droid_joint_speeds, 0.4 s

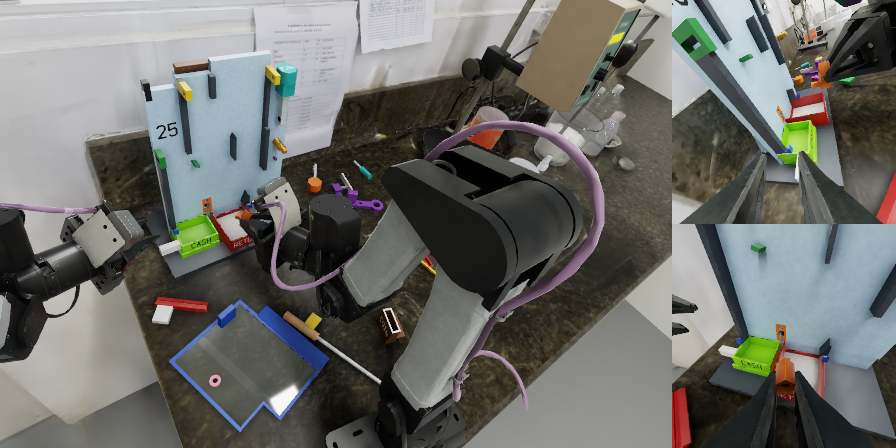R joints 7 99 17 64 -19 -6, 367 -128 101, 85 44 -30, 46 -89 0, 14. L joints -11 113 36 58 49 38, 384 30 108, 48 -85 -21, -84 -37 -40, 26. Camera -34 6 597, 54 -41 -74, -41 -89 20

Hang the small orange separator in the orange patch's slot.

[0.19, 0.42, 0.15, 0.21, 0.08, 0.02, 1.00, 0.00, 0.00, 0.00, 0.00, 0.00, 0.00, 0.71]
